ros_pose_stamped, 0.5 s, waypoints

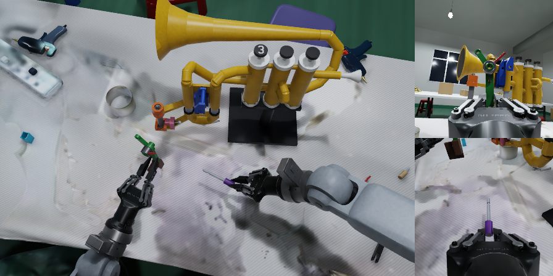R 407 54 80, 11 72 -68, 96 -26 -12, 15. L 385 261 203, 93 -24 27, -27 -96 9, 16. Camera 95 58 1046, 41 9 -91, 21 -98 0
right_pose: {position: {x: 0.4069, y: 0.0542, z: 0.0802}, orientation: {x: -0.744, y: -0.536, z: -0.280, w: 0.284}}
right_gripper: {position: 0.0152}
left_pose: {position: {x: 0.3847, y: 0.2614, z: 0.2033}, orientation: {x: 0.601, y: -0.046, z: 0.786, w: 0.138}}
left_gripper: {position: 0.0155}

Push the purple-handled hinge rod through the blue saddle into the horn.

right_pose: {position: {x: 0.3860, y: 0.0958, z: 0.1904}, orientation: {x: -0.837, y: -0.276, z: -0.321, w: 0.347}}
right_gripper: {position: 0.0000}
left_pose: {position: {x: 0.3848, y: 0.2613, z: 0.2034}, orientation: {x: 0.601, y: -0.046, z: 0.786, w: 0.139}}
left_gripper: {position: 0.0000}
